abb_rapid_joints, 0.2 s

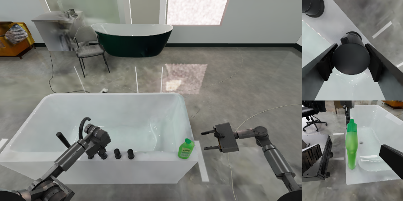R joints 106 -59 -78 -59 80 88 -97, 518 -331 233, 8 88 -47, 100 -9 0, 96. L joints 63 90 -78 -56 1 86 107, 525 349 61, 0 0 -100, -71 71 0, 39. Torso joints 68. Base. Camera 58 0 1041, 71 0 -70, 0 -100 0
T_ROB_R: MoveAbsJ [106.3,-59.1,-78.3,-59.0,80.0,88.1,-96.6], vmax, fine, tool0;
T_ROB_R: g_MoveTo 95.7;
T_ROB_L: MoveAbsJ [62.8,89.9,-77.7,-56.5,0.7,86.4,107.1], vmax, fine, tool0;
T_ROB_L: g_MoveTo 39.4;
Set_torso [67.9];
Set_base [0.0,0.0,0.0];

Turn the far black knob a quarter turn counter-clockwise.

T_ROB_L: g_MoveTo 34.3;
